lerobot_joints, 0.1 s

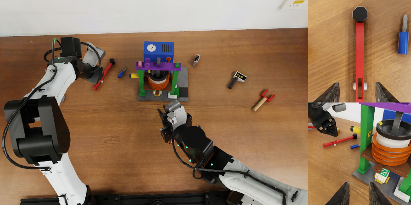R joints 46 71 23 32 16 4, 287 -10 174, 83 49 -28, 51 -86 0, 21. L joints 4 122 90 -32 13 28, 502 248 63, 43 -20 -88, -44 -90 -2, 41. Camera 70 30 787, 37 -2 -93, -3 -100 1
{"right_j1.pos": 46.1, "right_j2.pos": 70.6, "right_j3.pos": 22.7, "right_j4.pos": 32.2, "right_j5.pos": 15.7, "right_j6.pos": 4.5, "right_grip.pos": 21, "left_j1.pos": 3.7, "left_j2.pos": 122.3, "left_j3.pos": 89.5, "left_j4.pos": -32.1, "left_j5.pos": 12.7, "left_j6.pos": 28.1, "left_grip.pos": 40}

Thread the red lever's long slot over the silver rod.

{"right_j1.pos": 46.1, "right_j2.pos": 70.6, "right_j3.pos": 22.7, "right_j4.pos": 32.2, "right_j5.pos": 15.7, "right_j6.pos": 4.5, "right_grip.pos": 21, "left_j1.pos": 3.5, "left_j2.pos": 122.4, "left_j3.pos": 89.6, "left_j4.pos": -31.6, "left_j5.pos": 13.3, "left_j6.pos": 28.0, "left_grip.pos": 41}
